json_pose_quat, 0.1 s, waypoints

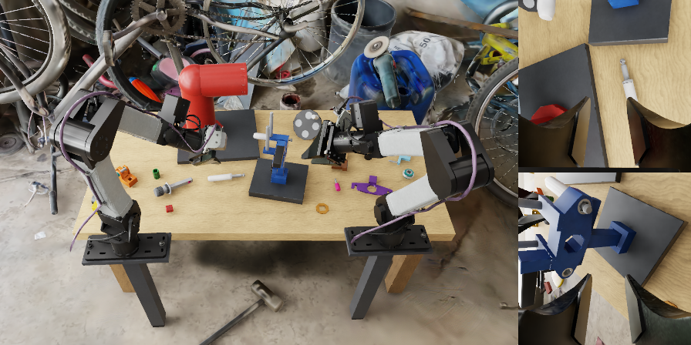R 229 -152 540, 49 68 -54, 18 -69 -70, 38. L 270 104 516, 16 -81 -56, -90 12 -43, 41. Camera -578 26 1402, 66 -3 -75, -4 -100 0
{"right": {"position": [0.229, -0.152, 0.540], "rotation": [0.393, -0.879, 0.019, -0.271], "gripper": 0.038}, "left": {"position": [0.270, 0.104, 0.516], "rotation": [0.190, 0.506, -0.724, 0.427], "gripper": 0.041}}

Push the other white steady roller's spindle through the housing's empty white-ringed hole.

{"right": {"position": [0.228, -0.152, 0.540], "rotation": [0.394, -0.876, 0.016, -0.276]}, "left": {"position": [0.255, 0.152, 0.500], "rotation": [0.270, 0.634, -0.649, 0.323]}}
